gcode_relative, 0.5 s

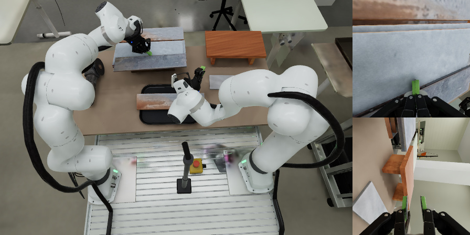R 449 -151 175, 86 -49 -15, 16 -1 99, 29. L 597 133 165, -1 -50 -86, 0 -86 50, 0. Camera -229 18 1069, 42 -1 -91, -6 -100 -2

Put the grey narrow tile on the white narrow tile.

T1 G91 G1 X1.6 Y73.6 Z-1.9 A-0.6 B-6.2 C0.2 S28.3
T2 G91 G1 X0.0 Y0.0 Z0.0 A0.0 B0.0 C0.0 S0.0
